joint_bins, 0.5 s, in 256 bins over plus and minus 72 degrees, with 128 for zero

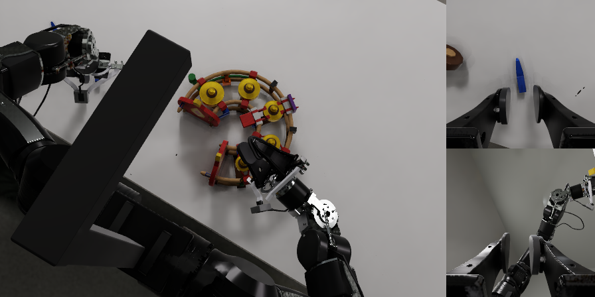R joints 16 39 -56 80 -17 -24 63, 245 -33 226, 14 91 39, -39 41 -83, 26. L joints -40 -62 76 70 82 -28 -50, 233 371 30, -2 -1 -100, 47 -88 0, 32. Camera 38 -107 1193, 18 11 -98, 53 -85 0

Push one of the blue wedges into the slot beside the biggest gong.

128 128 128 128 128 128 128 79 130 131 128 123 128 130 130 86
